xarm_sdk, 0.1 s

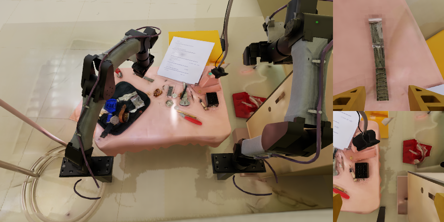R 276 -354 319, 46 0 -89, 1 -100 1, 93. L 459 85 53, 18 6 -98, 85 -51 12, 39. Camera -187 -27 835, 47 1 -88, -2 -100 -2
right.set_servo_cartesian([275.9, -354.1, 318.9, 179.5, -27.5, 1.0])
right.set_gripper_position(850)
left.set_servo_cartesian([458.7, 85.5, 53.4, 172.9, -8.3, 60.0])
left.set_gripper_position(356)

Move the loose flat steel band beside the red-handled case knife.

left.set_servo_cartesian([458.1, 89.7, 45.4, 173.5, -8.2, 61.3])
left.set_gripper_position(350)
